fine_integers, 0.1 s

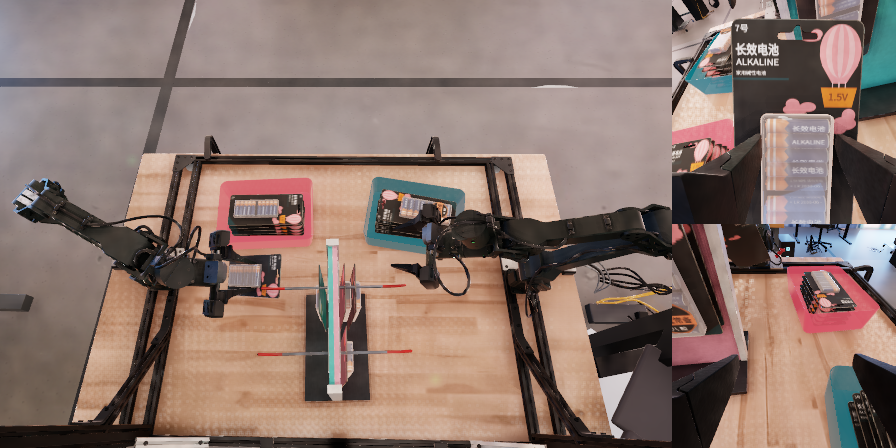R 27 -128 182, 12 89 -44, 99 -10 5, 79. L -40 198 179, 13 -82 -55, -96 3 -26, 50. Camera -312 -7 1026, 42 2 -91, 1 -100 -1
2669,-12848,18182,-16170,-15065,-10641,7921,-4010,19768,17896,15517,-18397,11005,5002

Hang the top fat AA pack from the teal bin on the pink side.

3716,-13304,17807,-16705,-15444,-10250,7980,-5360,19796,18145,14976,-18053,11228,900
